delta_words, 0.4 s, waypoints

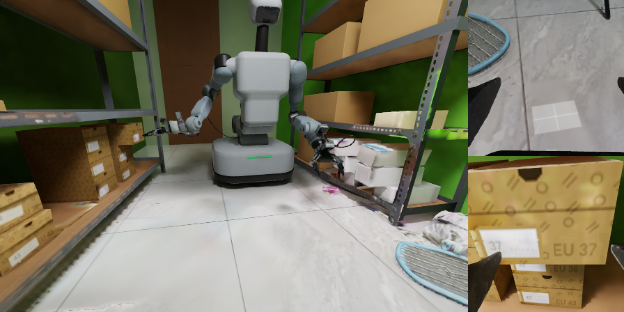R -538 145 1014, -96 19 -22, -22 0 97, 101. L 417 282 678, -2 57 -82, -100 -3 1, 101. Camera 401, 0 27 96, 100 1 0

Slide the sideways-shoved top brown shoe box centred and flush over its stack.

R right 2 down 7 near 14 cw 3 tipleft 1 open 1
